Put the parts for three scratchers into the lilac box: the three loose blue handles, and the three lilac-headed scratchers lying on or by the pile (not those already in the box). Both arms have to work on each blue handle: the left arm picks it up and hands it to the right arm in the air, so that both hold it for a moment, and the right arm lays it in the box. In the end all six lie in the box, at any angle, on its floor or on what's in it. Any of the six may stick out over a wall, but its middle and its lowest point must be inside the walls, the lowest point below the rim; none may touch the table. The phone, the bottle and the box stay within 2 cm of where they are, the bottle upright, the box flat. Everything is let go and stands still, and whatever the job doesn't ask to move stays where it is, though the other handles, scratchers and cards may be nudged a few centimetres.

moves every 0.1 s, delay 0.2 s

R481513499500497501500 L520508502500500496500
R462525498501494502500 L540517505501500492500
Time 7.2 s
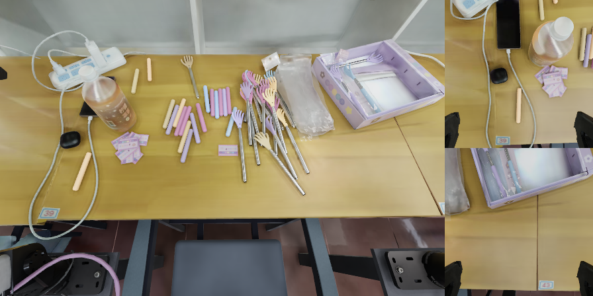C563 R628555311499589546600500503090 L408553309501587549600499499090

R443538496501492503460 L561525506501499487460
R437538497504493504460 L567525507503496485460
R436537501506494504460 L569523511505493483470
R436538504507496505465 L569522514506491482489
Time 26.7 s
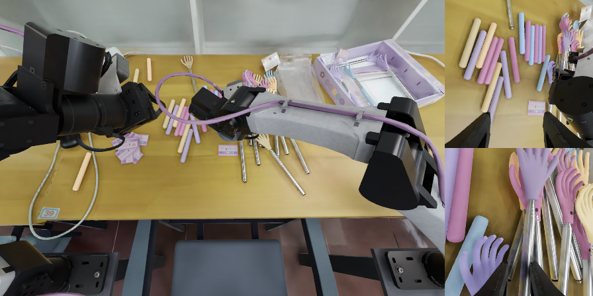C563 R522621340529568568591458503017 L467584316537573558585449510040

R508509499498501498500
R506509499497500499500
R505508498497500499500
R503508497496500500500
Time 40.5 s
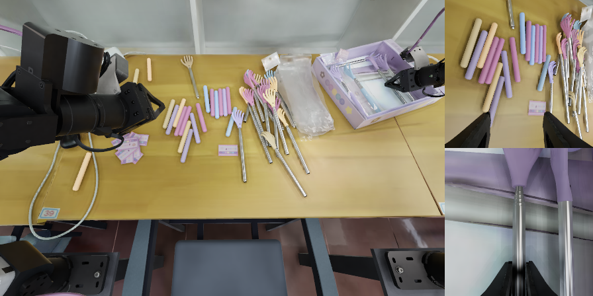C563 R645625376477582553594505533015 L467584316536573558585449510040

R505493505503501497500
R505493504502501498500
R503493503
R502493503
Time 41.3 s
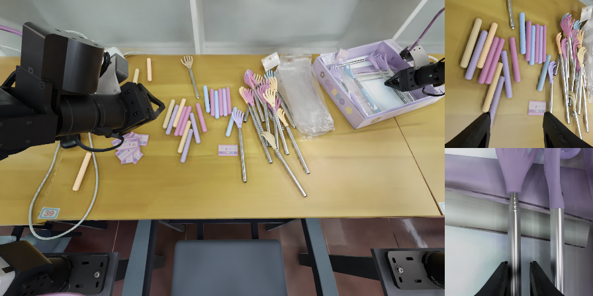C563 R647625377479581554594501534016 L467584316536573558585449510040

R500495501
R500496501
R500496500
R500496500
R499497500
R500497500
R500497500
R500497500
R499497500
R499497500
R500497500
R500497500
R500498500
R500498500
R497477500504500499500
R494456500508500497500
R485445495509501497500
R477445490508502497500
R457467482503503499500
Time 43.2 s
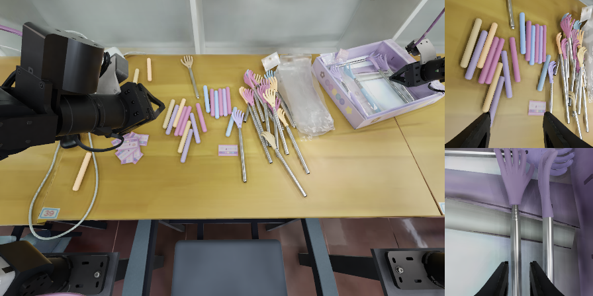C563 R647616377481579559594498534016 L467584316536573558585449510040

R442489475498504501500
R431508467493506503500
R429515465491508503500
R430513465491510503500
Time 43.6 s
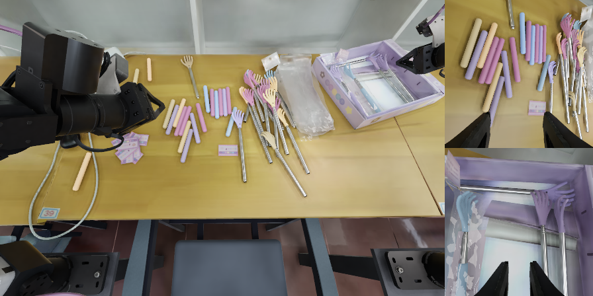C563 R632600372483575563594493534016 L467584316536573558585449510040

R432510466492511503500
R433509467493512503500
R434510465492513503500
R435512464491514502500
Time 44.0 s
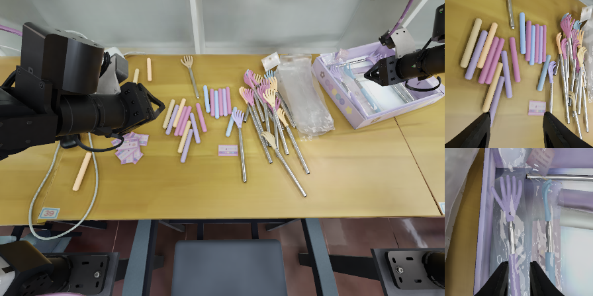C563 R605601360481580557595499532016 L467584316536573558585449510040

R436513462490514502500
R437515460490514501500
R438515460489515501500
R438513461490515501500
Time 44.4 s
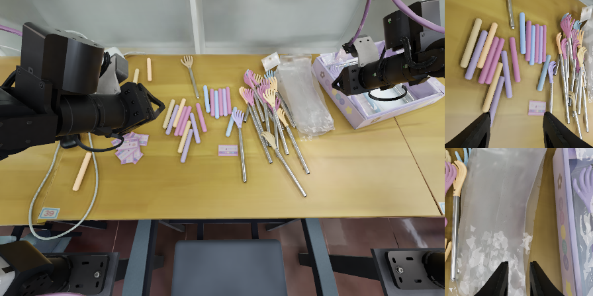C563 R579600349481583553596504528016 L467584316536573558585449510040

R437510465491515501500
R436514467490515500500
R437521466489515498500
R439528464489514497500
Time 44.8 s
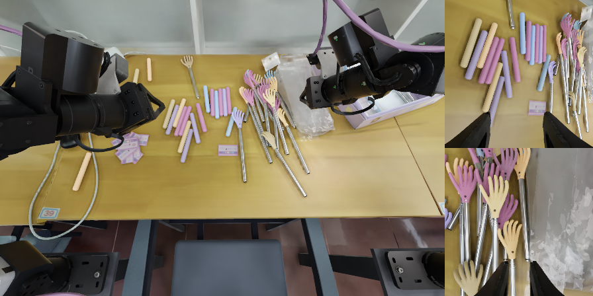C563 R554598336480585549597510522016 L467584316536573558585449510040

R441530463490513496500
R449532467492512495500
R455534472494510495500
R472534481496509494500
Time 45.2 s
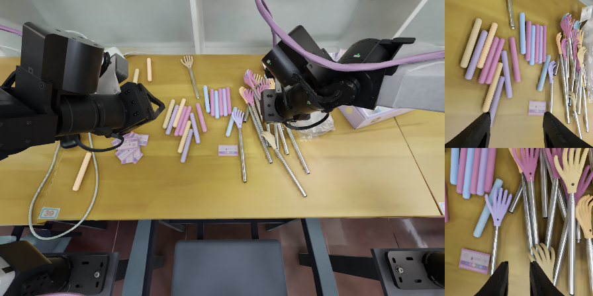C563 R528599324480588543598515515016 L467584316536573558585449510040

R484532488497508493500
R497528496498507493500
R503523500499505493500
R507522501500504493500
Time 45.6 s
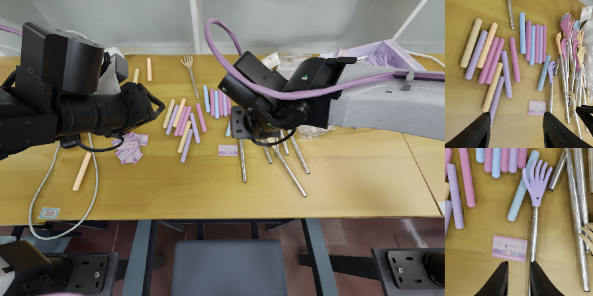C563 R516603316481590540598516510016 L467584316536573558585449510040

R506521501500503493500
R505521501500502494500
R505521501500502494500
R504519501500501494500
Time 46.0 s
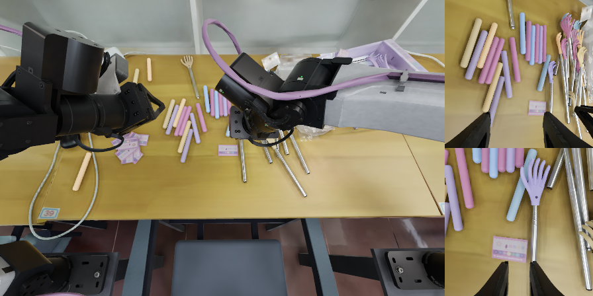C563 R516604316483590540598516508016 L467584316536573558585449510040

R503514500500501496500
R501506500
hold
hold
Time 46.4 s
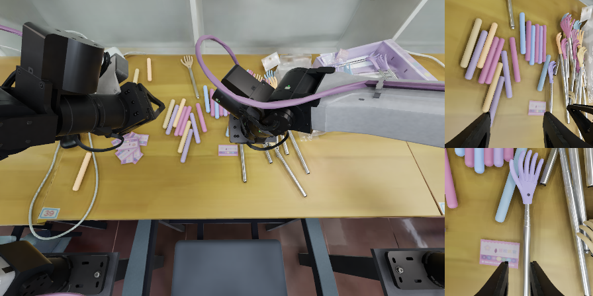C563 R517609317488591540599510506016 L467584316536573558585449510040

hold
R500512499498500498500
R500525498497499495500
R500538497495499493500
R502546495494499491500
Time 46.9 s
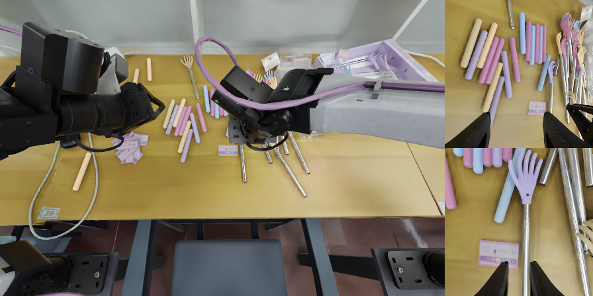C563 R517610317489591540599510506016 L467584316536573558585449510040

R502540495495499493500
R500530497496499495500
R498516499498499498500
R497509500
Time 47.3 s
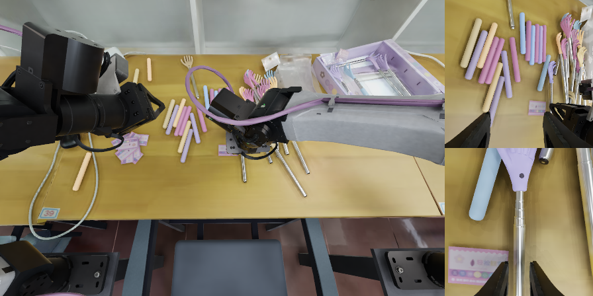C563 R518624316497594535600501506016 L467584316536573558585449510040

R498504499
R498503499
R499503499
R499504499
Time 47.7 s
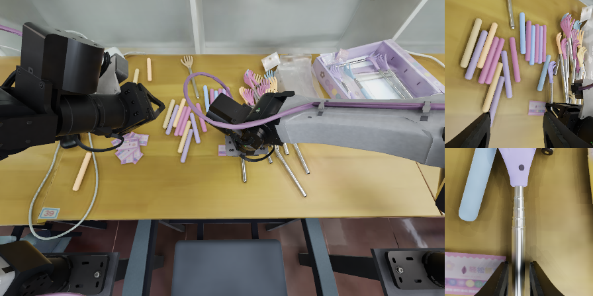C563 R518626316498594534600500506016 L467584316536573558585449510040

R500504499
R499503499
R500504499499500499484
R500504498499500499484
R500503499499500499492
R500503498499500499492
R500503499499500499492
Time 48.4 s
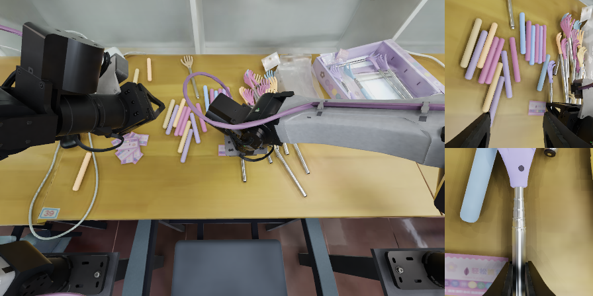C563 R517626316498594534600500506009 L467584316536573558585449510040

R501503499
R501503498
R501503498
R501503498
